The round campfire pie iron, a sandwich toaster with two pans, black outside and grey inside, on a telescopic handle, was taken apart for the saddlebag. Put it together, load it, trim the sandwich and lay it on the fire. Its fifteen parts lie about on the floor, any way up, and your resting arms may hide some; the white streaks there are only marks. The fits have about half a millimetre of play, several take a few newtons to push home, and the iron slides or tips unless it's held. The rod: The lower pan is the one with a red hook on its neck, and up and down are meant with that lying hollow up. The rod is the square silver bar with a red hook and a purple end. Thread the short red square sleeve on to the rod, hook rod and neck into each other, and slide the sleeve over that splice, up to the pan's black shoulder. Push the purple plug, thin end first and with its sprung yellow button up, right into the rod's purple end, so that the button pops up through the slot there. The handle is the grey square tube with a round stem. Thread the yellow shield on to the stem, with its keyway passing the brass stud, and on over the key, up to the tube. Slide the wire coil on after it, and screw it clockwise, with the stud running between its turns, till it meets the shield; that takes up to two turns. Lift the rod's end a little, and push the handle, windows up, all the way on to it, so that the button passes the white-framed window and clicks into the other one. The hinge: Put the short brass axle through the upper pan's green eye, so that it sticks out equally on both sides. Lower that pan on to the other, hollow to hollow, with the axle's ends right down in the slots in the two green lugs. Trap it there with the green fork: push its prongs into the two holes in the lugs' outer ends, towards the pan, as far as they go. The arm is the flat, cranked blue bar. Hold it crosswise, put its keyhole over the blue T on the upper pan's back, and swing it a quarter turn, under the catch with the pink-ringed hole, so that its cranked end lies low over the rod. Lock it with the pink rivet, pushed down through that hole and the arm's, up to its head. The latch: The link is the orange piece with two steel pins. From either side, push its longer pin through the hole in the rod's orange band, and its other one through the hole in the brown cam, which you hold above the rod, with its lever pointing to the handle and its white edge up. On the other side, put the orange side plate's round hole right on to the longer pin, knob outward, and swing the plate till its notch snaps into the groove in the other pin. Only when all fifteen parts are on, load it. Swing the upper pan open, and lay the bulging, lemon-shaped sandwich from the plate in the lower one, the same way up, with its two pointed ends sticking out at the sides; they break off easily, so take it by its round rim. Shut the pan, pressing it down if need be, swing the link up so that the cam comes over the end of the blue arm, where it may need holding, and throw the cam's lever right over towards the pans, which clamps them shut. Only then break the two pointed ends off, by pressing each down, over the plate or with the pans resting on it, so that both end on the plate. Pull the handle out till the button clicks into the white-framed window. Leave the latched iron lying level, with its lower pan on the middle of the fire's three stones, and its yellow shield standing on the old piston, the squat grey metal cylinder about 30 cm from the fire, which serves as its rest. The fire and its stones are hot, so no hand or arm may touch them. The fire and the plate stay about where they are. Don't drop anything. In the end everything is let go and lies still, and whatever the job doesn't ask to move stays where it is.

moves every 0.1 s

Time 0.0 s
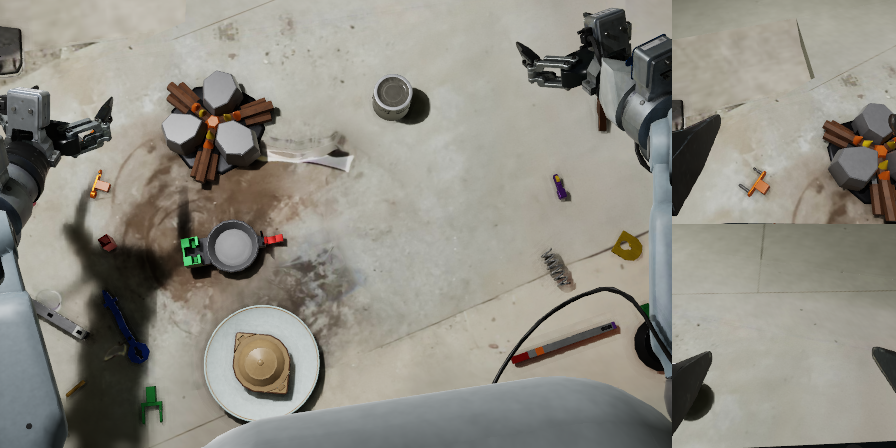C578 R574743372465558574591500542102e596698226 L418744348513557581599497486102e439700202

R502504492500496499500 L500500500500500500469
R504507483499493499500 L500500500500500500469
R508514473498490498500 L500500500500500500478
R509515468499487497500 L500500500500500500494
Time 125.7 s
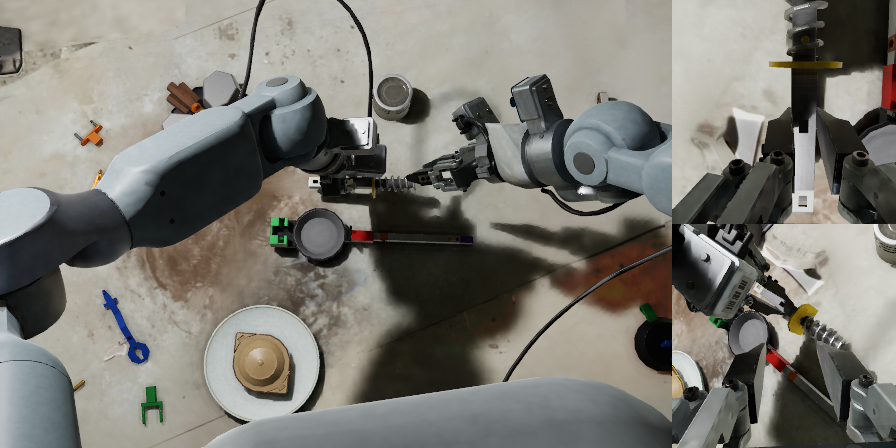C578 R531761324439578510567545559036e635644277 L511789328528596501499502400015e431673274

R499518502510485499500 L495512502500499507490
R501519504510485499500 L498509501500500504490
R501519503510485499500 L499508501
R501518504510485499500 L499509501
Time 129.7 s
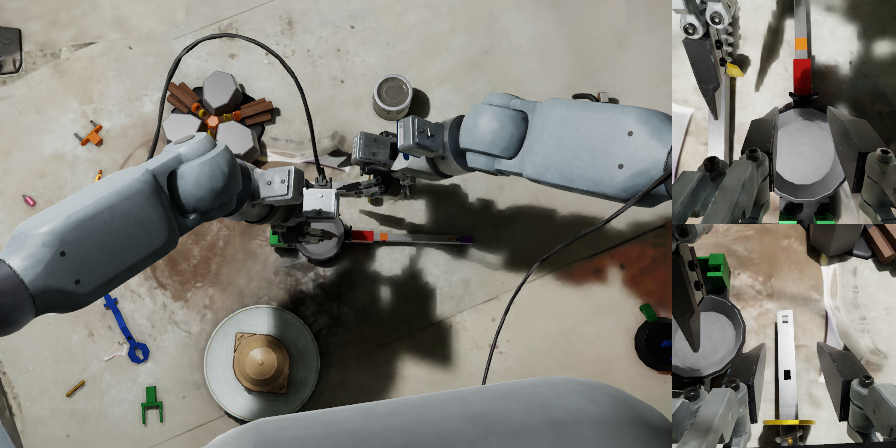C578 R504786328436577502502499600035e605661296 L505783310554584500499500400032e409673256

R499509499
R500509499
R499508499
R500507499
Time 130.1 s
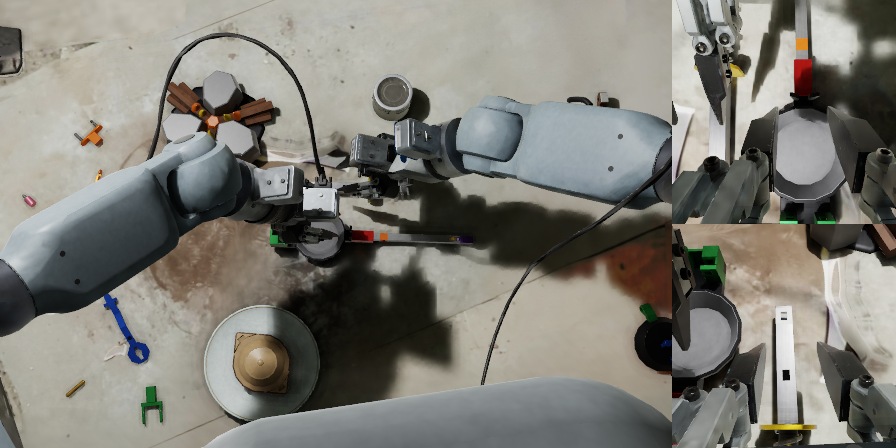C578 R504788329436577502502499600035e603663295 L505783310554584500499501400032e409673256

R500504498
R501502498
R500501498
R500501498
R500501498
hold
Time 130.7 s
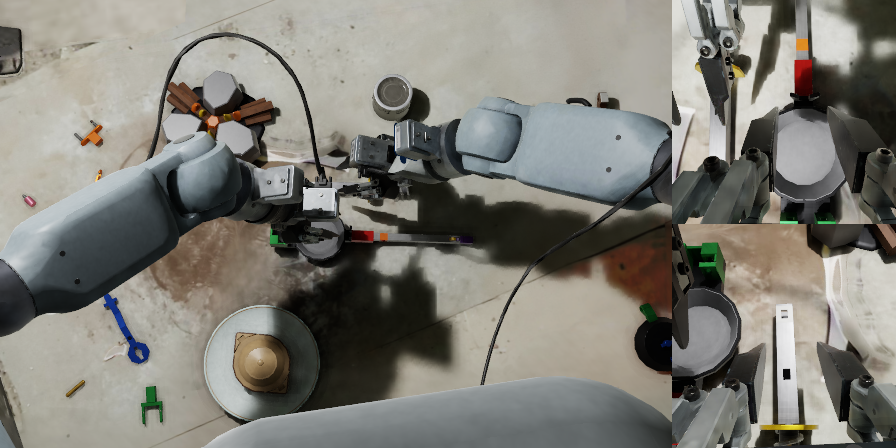C578 R504789329436577502502499600035e603663295 L506783310554584500499501400032e409673256

hold
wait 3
R500505499499500498500
R500510497499500497500
R497513498
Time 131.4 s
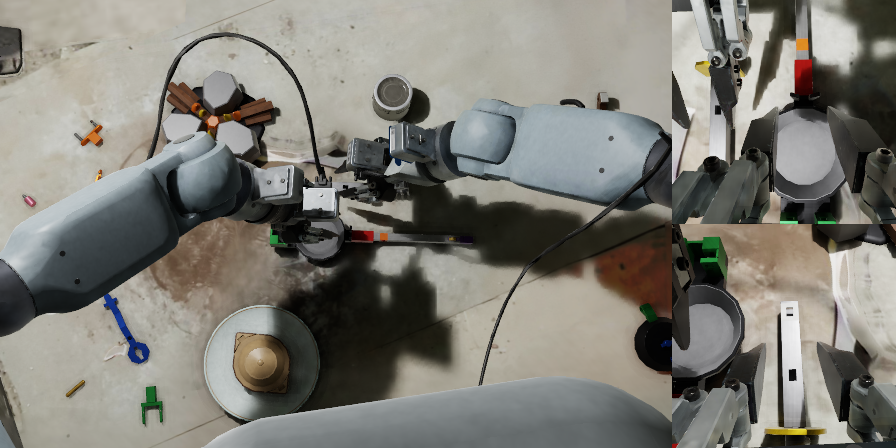C578 R503792327437578501502500600035e601664296 L505783310554584500499501400032e409673256

R497514500
R497511501
R498509502
R497507502
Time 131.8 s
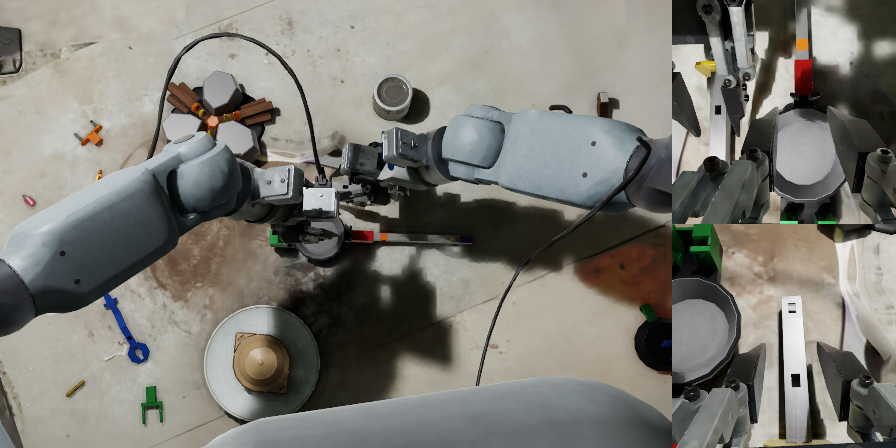C578 R502796327438578501502500600035e598667295 L505783310554584500499501400032e409673256

R497506501
R497505501
R496506501
R496506501
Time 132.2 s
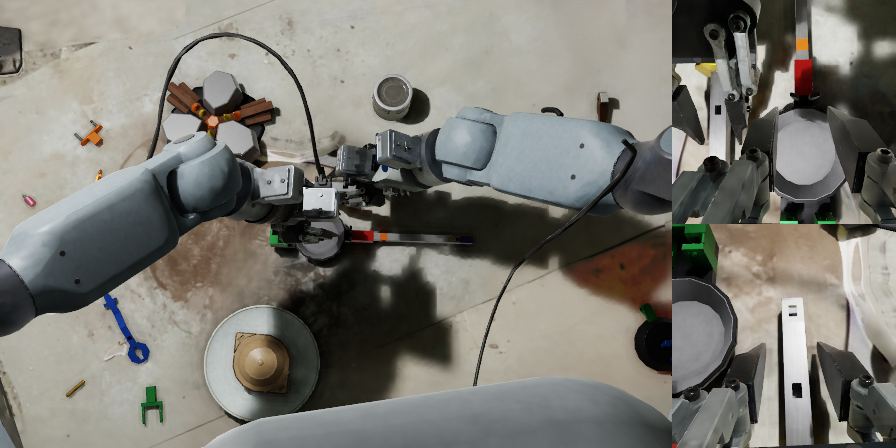C578 R500798327438578501502500600035e595669295 L505783310554584500499501400032e409673256

R498504501
R500501501500500500465
R500500501500500500465
R500499501500500500477
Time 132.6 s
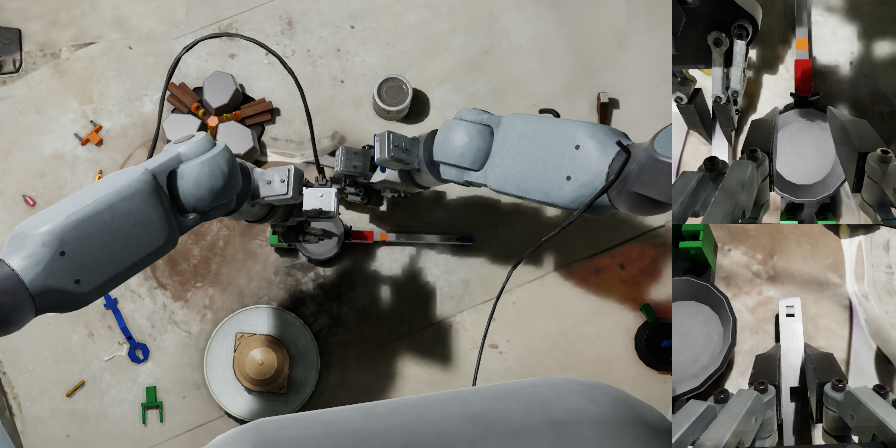C578 R500799327438578501502501600015e594670295 L505783310554584500499501400032e409673256

R500499501500500500486
R500499501500500500486
R500499501500500500486
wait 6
R510496501 L507502499
R520491502 L514503498
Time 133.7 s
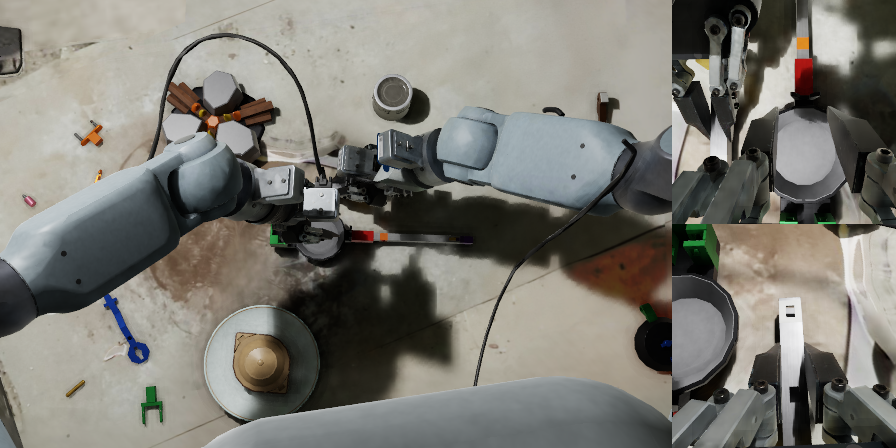C578 R502798328438578501502501600015e596668295 L506783310554584500499500400032e410673256

R530491498 L523504497
R531493490 L525505497
R527496487 L521505497499500500500
R526496488 L521505497
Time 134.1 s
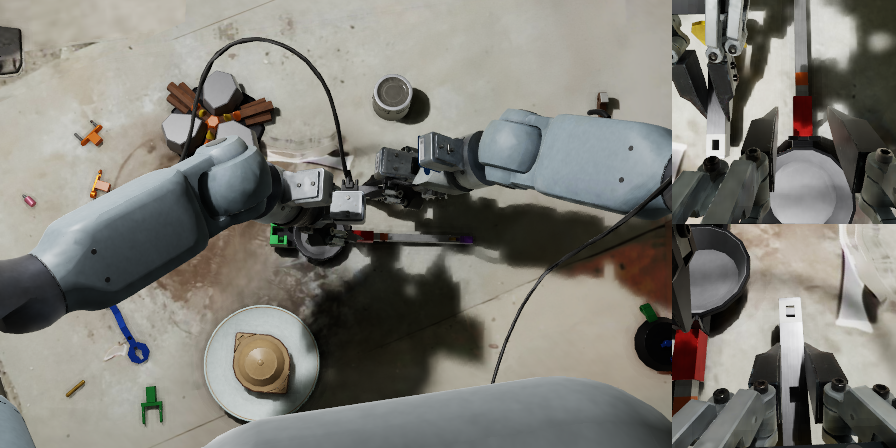C578 R515795325438579501502501600015e606664293 L515785309554584499499500400032e415676259

R528495488 L523506497
R533496488500500501490 L526506496
R521497491 L516504497
R521498489 L509506499
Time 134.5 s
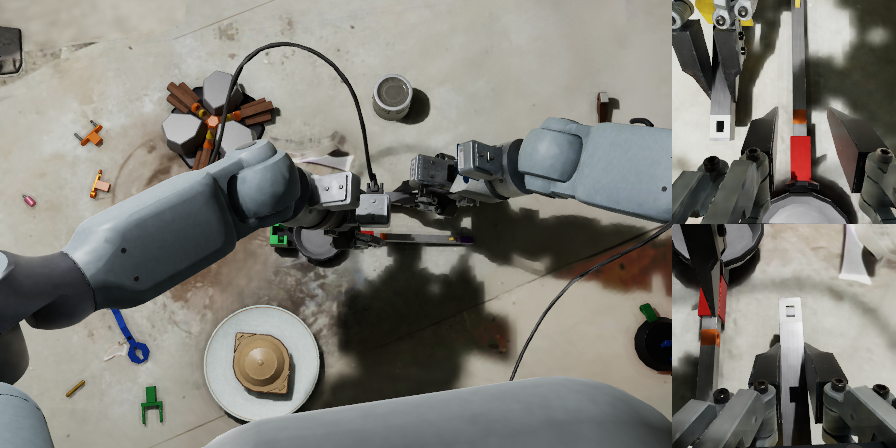C578 R526793323437578501503501600015e614660290 L523787309554584499500499400032e421679260

R526496486 L507509500
R536498485500500501490 L510510498
R522499489 L507507498
R521499488 L503503499
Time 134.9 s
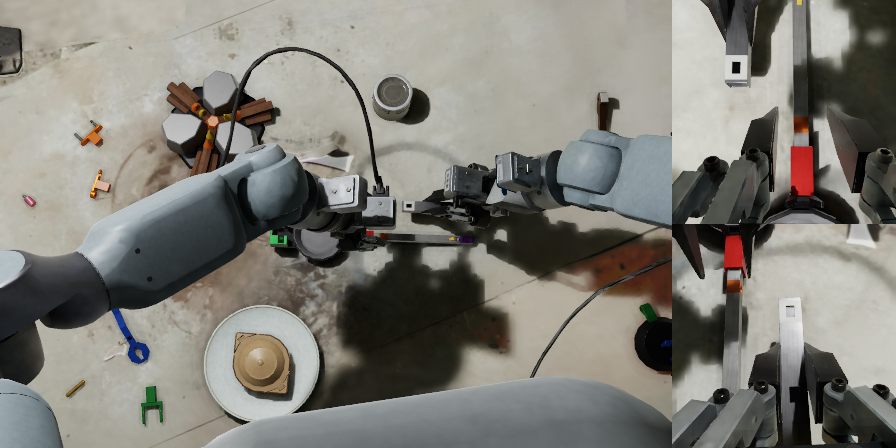C578 R537792319436577501503500600015e621656286 L525790309554584499500499400032e423681261

R526496487
R536497486 L503499500
R523499489 L503499500
R521498489 L502500500
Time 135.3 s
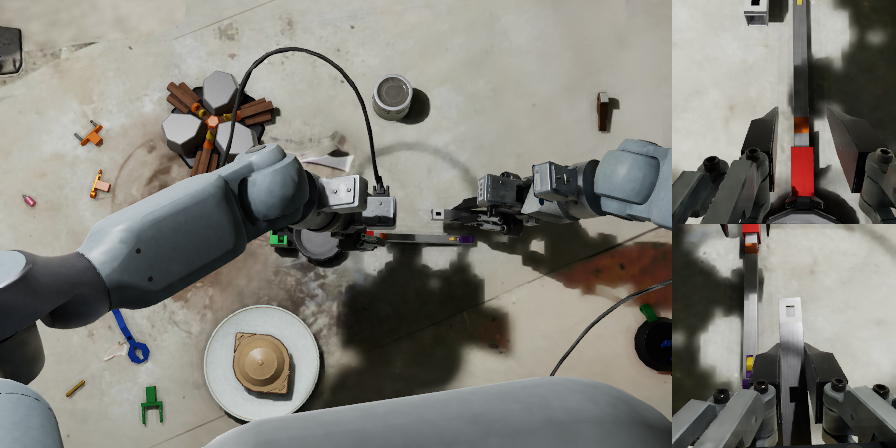C578 R548791316437577502503500600015e626653283 L525790309554584499500499400032e423681261

R526496487500499501490
R536498485
R523500489
R523499490 L502499499
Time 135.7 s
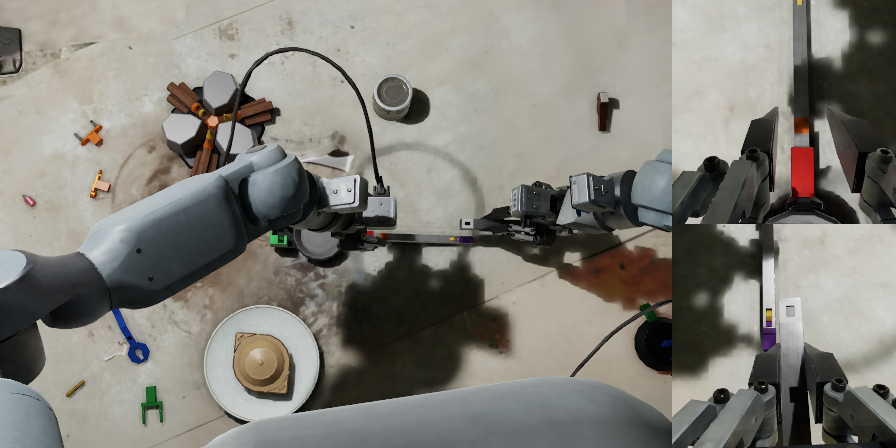C578 R560789312436577501502500600015e631650279 L525790309554584499500499400032e424681261

R526497489500499501490
R530499488
R521500491
R514505493
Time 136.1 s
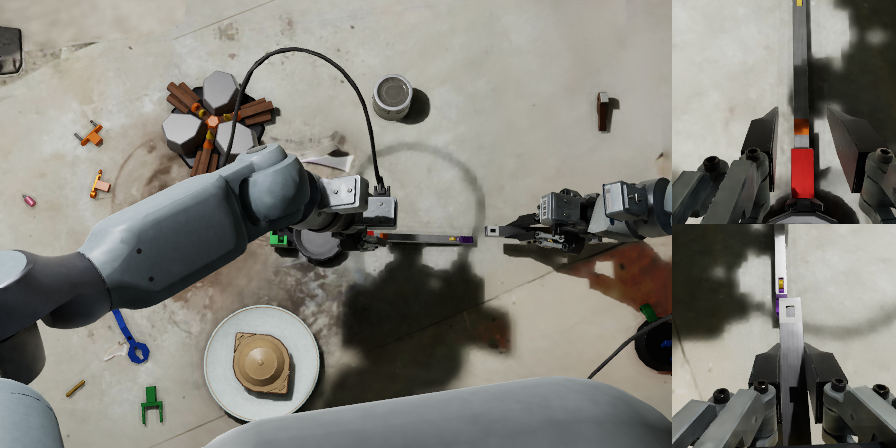C578 R569788309435576501502500600015e634648276 L525790309554584499499500400032e424681261

R511510493
R510511493e499510494
R503509496e498510495
R498507500
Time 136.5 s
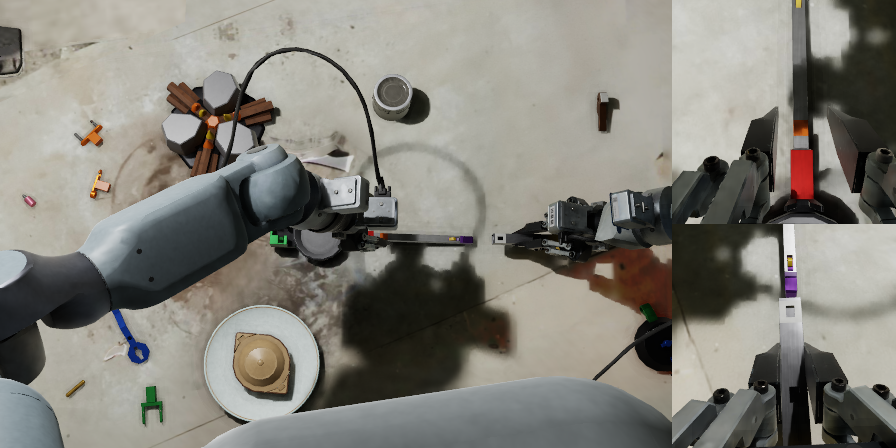C578 R571792307436577500501501600015e634651275 L526790308554584499499500400032e424681261

R496507500
R497507500
R497507500
R497507501
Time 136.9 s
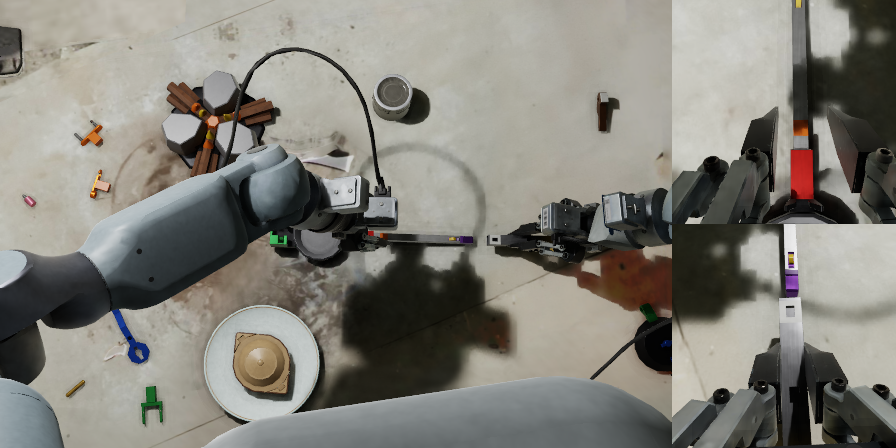C578 R570794307436577500501501600015e632653276 L526790308554584499499500400032e424681261

R498505500
R500502500
hold
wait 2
L501507500
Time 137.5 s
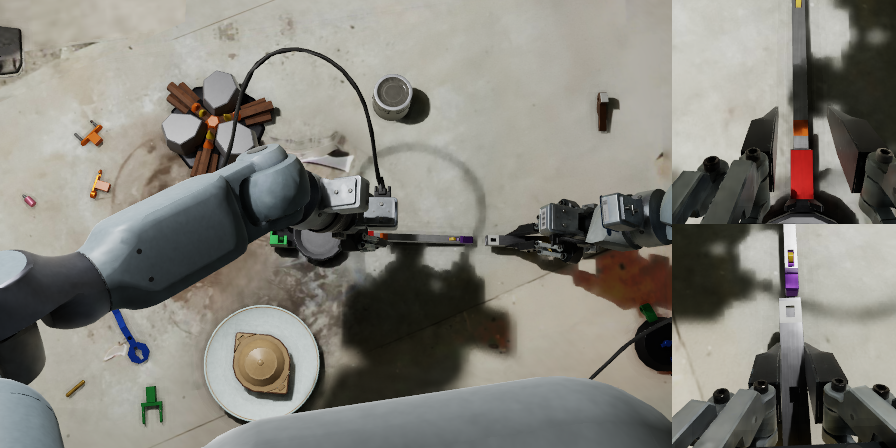C578 R570795307436577500501501600015e631654276 L526790308554584499499500400032e424681261

L503513500500499501500
L503514499
L503510499
L503508500
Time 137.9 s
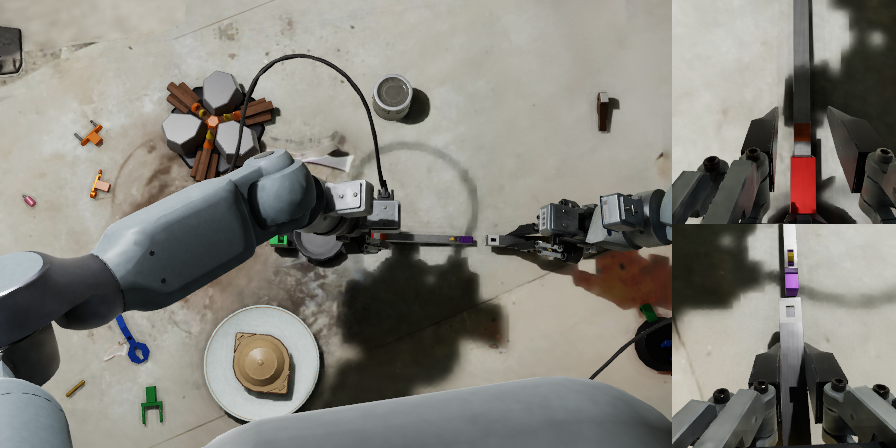C578 R570795307436577501501500600015e631654276 L527794308553585500500500400032e427682261

L504507500
L504507499
L503507500
L504507500
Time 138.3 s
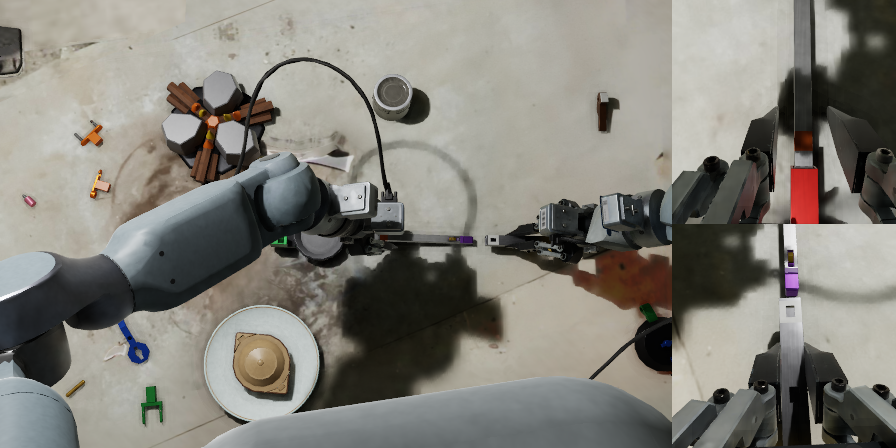C578 R570795307436577501501500600015e631654276 L528797308553585500500500400032e429683261

L503505500
L501503500499501500468
L500501500499501500468
L501500501500500500480
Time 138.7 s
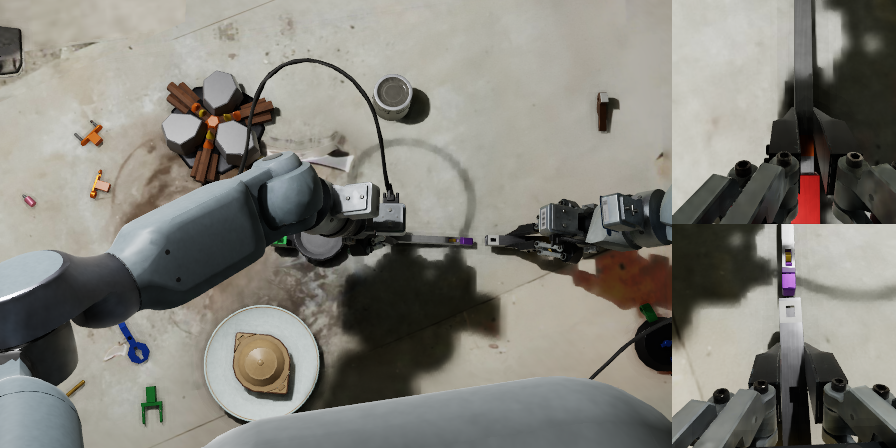C578 R570795307436577501501500600015e631654276 L529798308553585499499499400011e430684261

L501500501500500500490
L501500501500500500490
L501500501500500500490
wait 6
R497502501 L500498500501500497490
R494503501500501499490 L500498500501500495490
R494503501500501498490 L497499500500499496490
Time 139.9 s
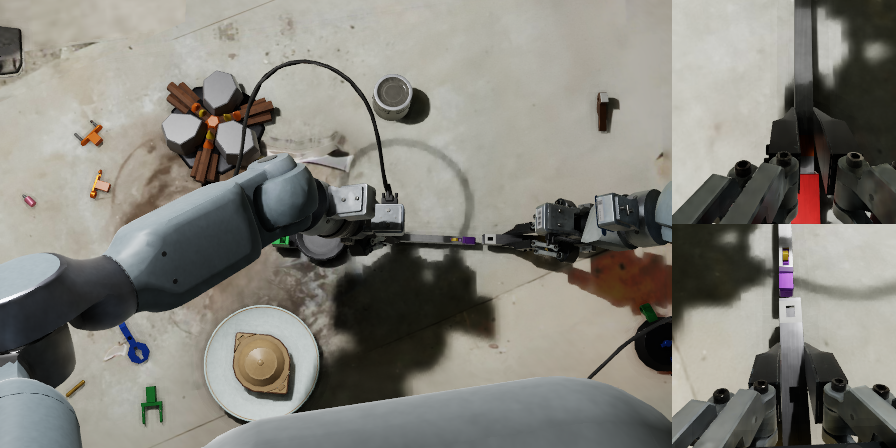C578 R569796308436577501502500600015e631654276 L529798308556583499499500400011e430684261

R497501499 L498499501
L498500501
L498500501
L498500501
L498500501
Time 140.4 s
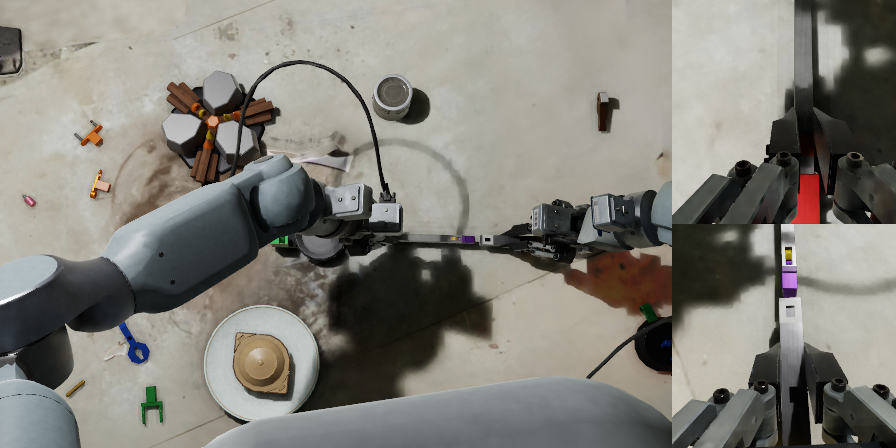C578 R568796307437577501502500600015e631654276 L529797308557582500500500400011e429684260

hold
hold
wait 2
R497501500
R493501501
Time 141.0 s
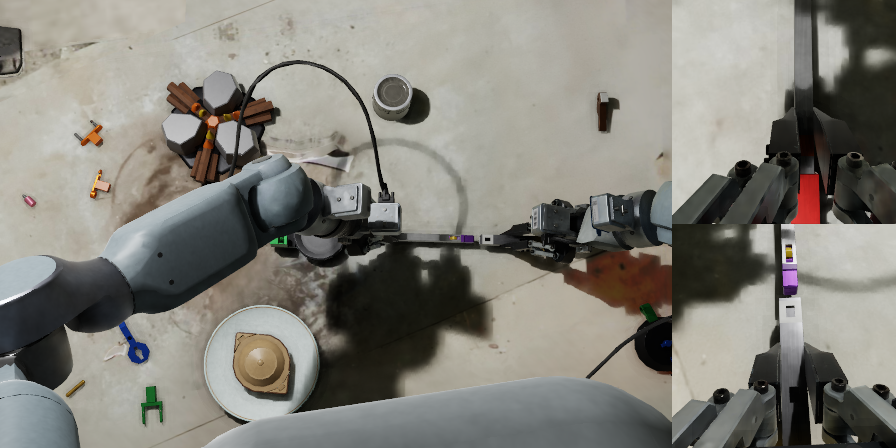C578 R568796307437578501502500600015e631654276 L529797309557582500500500400011e429684260

R493501501499500501490
R494500500
R496500501
R495500501
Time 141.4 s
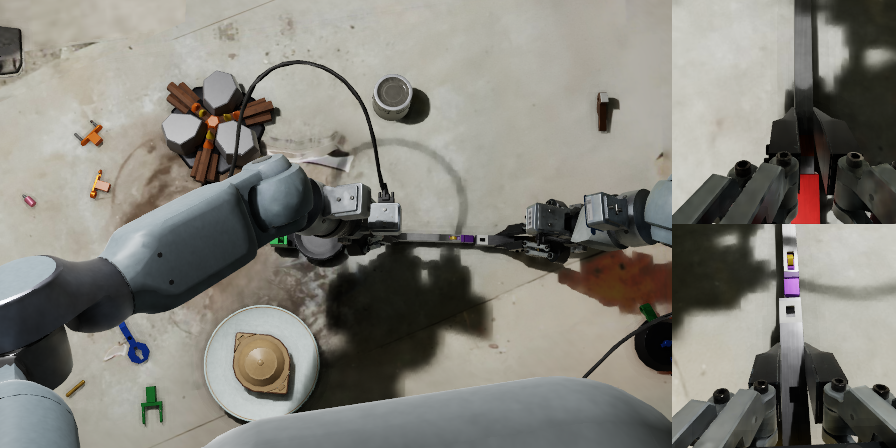C578 R566797307437577500502501600015e630655277 L529797309557582500500500400011e429684260

R493500501
R493499501
R492499501
R493499501
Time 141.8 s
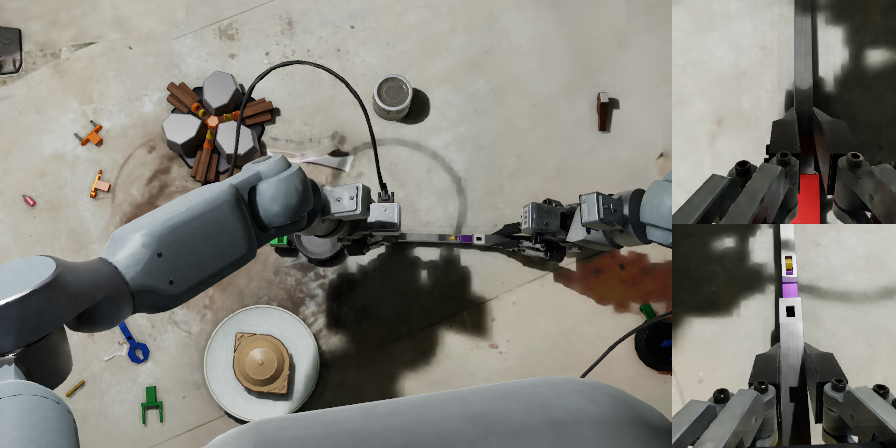C578 R565797308437578501503501600015e630655277 L529797309557582500500500400011e429684260

R495499500
R495499500
R497499500
R497499500
R497499500
R497499500
R498499500
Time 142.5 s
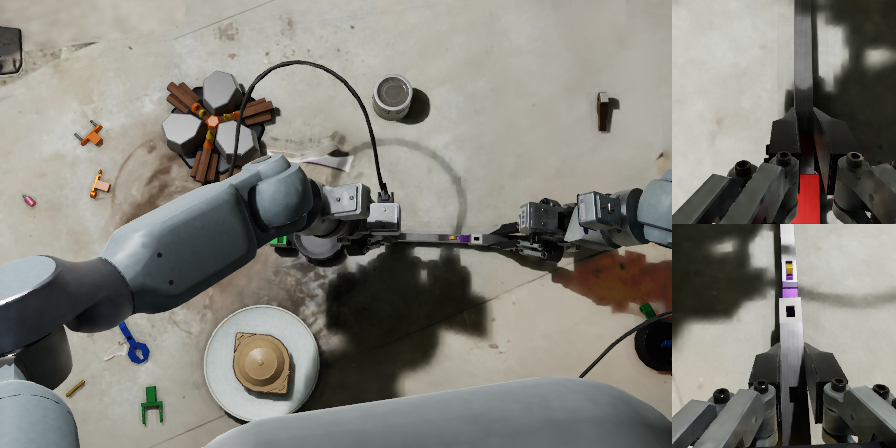C578 R564797308437577501503501600015e630655277 L529797309557582500500500400011e429684260

hold
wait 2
R496501500500500502504
R494501500500500503500
R493501500
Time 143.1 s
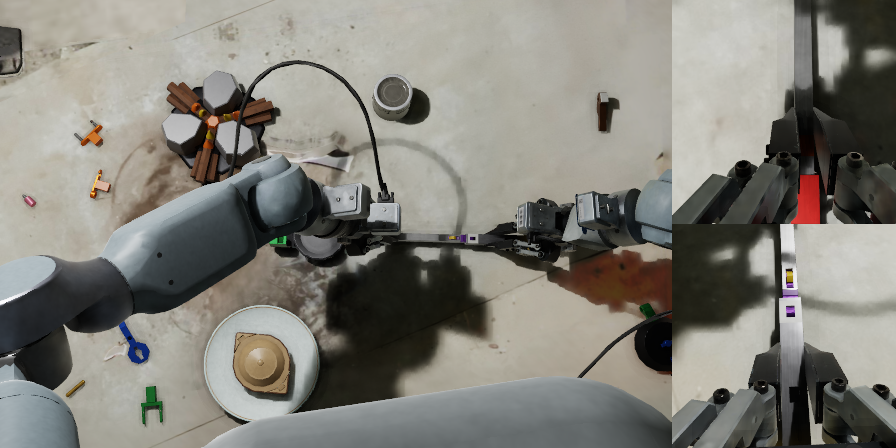C578 R562797308435576501502501600015e629656277 L529797308557582500500500400011e429684260

R494501500500499499500
R493501500500500499500
R492500500500502500500
R494500500500501501500
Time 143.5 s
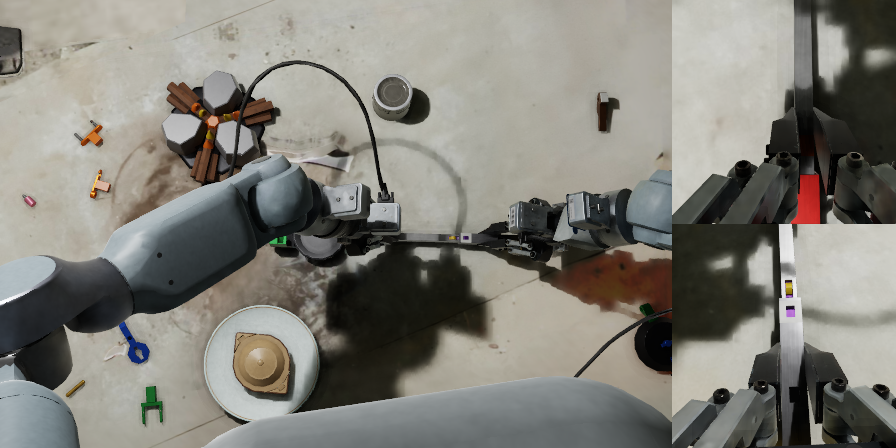C578 R559797308435576501503501600015e628656278 L529797309557582500500500400011e429684260

R494500500
R494500500500499500500
R493500500
R493500500
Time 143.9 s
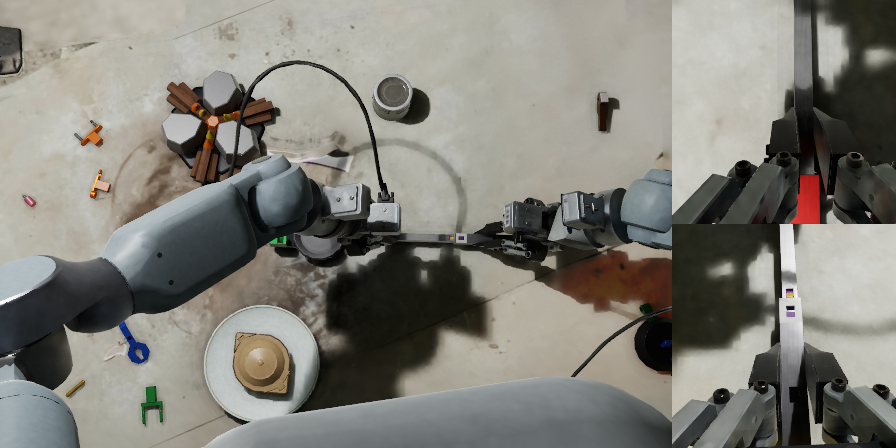C578 R557797308435576501502501600015e628657278 L529797308557582500500500400011e429684260

R492500500500501500500
R491500500
R492500500500500502500
R492500500500499501500
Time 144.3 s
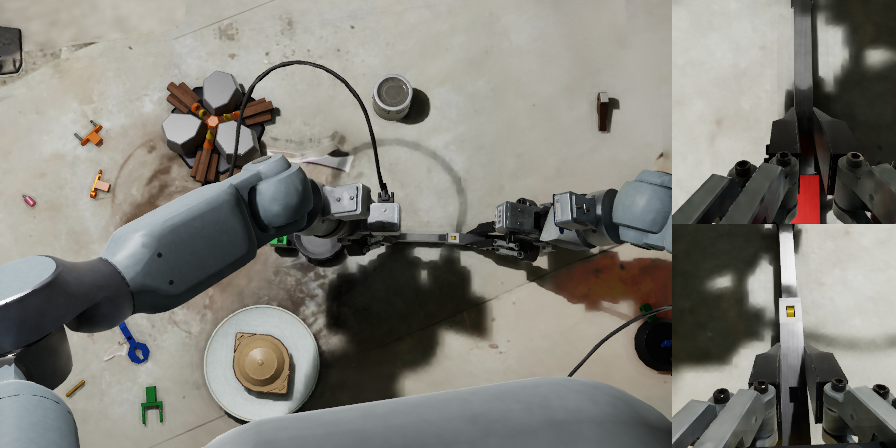C578 R555797308435576501503501600015e627657279 L529797308557582500500500400011e429684260

R494500500499499498500
R493500500
R491499500500501500500
R489499500
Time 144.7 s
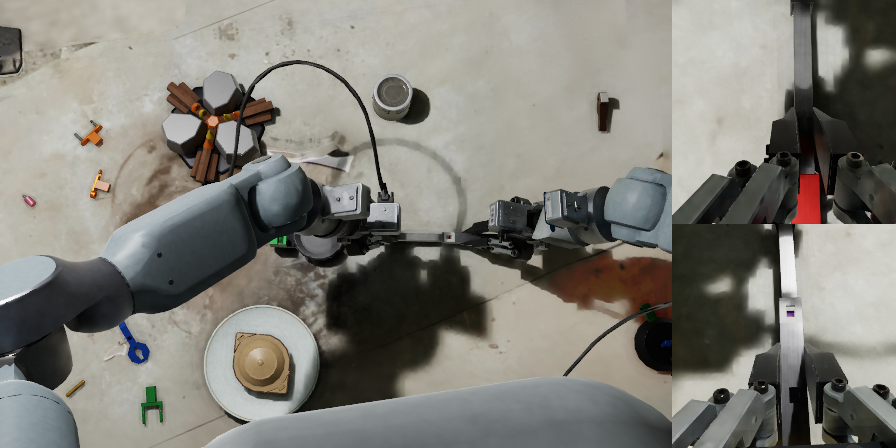C578 R553797308437577501503501600015e627657279 L528798309557582500500500400011e429684260

R490499499500500502500
R491499499
R492499499
R493498499
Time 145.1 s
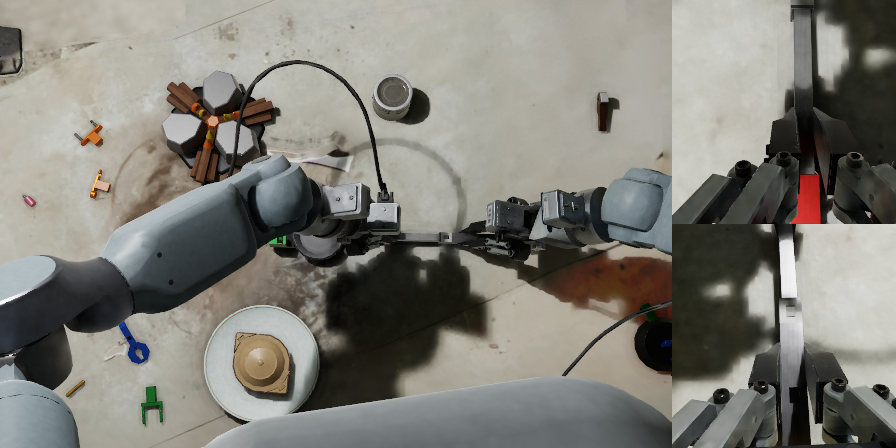C578 R552797308436577501503501600015e626658279 L528798309557582500500500400011e429684260

R495498499
R496499499
R496499499
R496499499
R496499499
R497499499
R497499499
R497499499
R497499499
R497499499
R497499500
R498499500
R498499500
R498499500
R498499500
R498499500
R498499500
R498499500
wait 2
R496500500
R494501500500499501500
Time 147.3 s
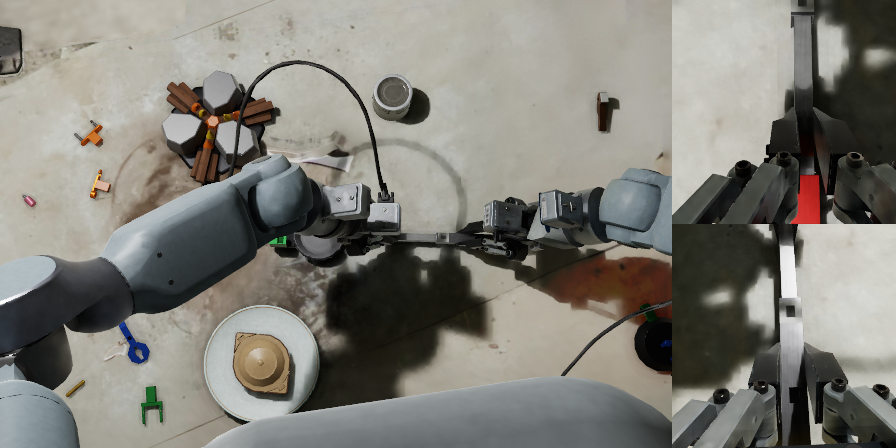C578 R551797308435576501503502600015e626658280 L529797308557582500500500400011e429684260

R492501500
R496502500500499498500
R499503500500501497500
R498502500
